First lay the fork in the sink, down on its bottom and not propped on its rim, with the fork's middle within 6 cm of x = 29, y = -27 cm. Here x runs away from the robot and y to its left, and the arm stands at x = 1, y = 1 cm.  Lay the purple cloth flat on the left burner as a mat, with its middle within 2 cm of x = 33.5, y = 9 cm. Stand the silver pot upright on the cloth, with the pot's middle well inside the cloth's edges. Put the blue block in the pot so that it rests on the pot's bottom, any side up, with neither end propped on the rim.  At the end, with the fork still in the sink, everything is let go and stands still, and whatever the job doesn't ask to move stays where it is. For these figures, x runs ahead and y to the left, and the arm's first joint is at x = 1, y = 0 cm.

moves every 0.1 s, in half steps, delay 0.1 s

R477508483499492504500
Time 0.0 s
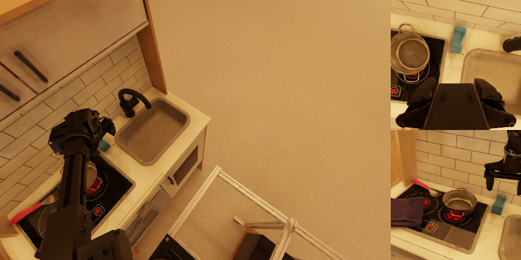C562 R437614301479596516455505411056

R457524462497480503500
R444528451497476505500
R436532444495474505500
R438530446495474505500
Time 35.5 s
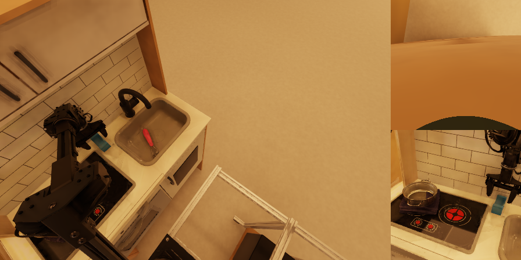C562 R421633311495600502435498424051

R511502503
R507502502
R504500501
hold
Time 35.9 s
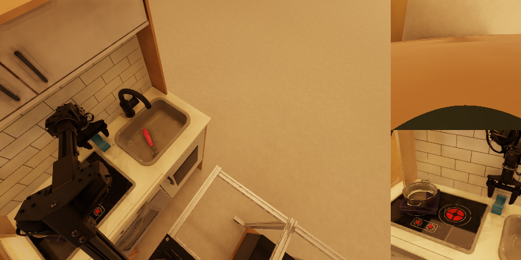C562 R422633311497600502435499424051

hold
R498512501
R496524501
R492526502
R494516502
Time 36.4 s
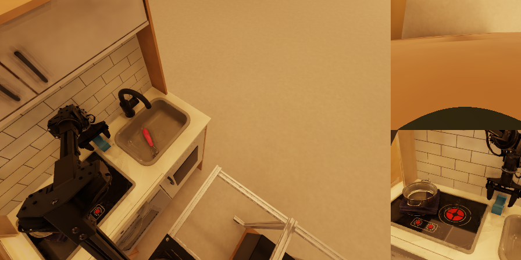C562 R423636311498600500435499424051

R495510503504498501500
R493512504
R492514502
R492518502
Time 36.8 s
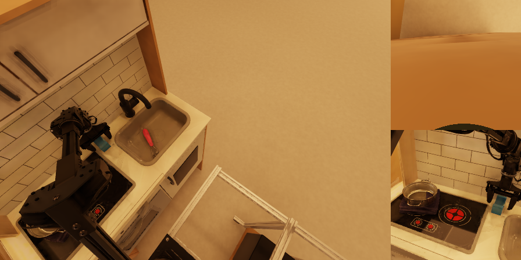C562 R422638311499600500435499424051

R492518502
R492512502
R492506502
R492500502
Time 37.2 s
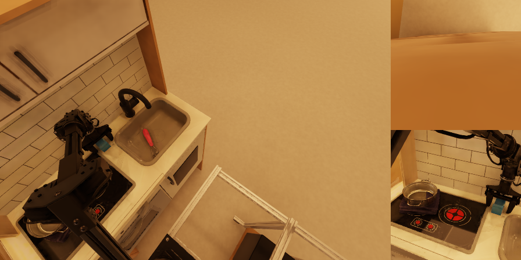C562 R423641311499600500435499424051

R493498504502502501460
R494500502502500501460
R494498502502500501462
R496500501502500501472
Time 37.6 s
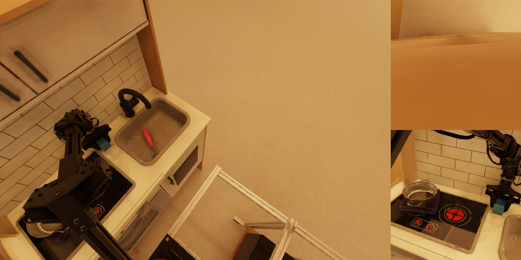C562 R422641312499600500435499424029

R496500499501500502472
R498500499500500500472
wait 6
R493472506
R489444513
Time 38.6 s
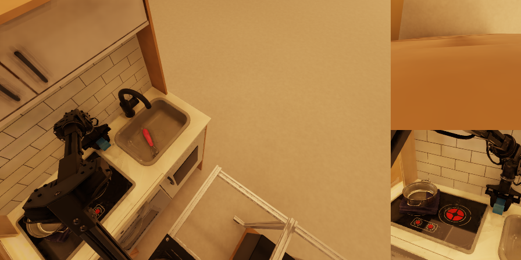C562 R422641312498600501436500423029

R486440485
R489454451500496500490
R490470461
R488480455502496501490
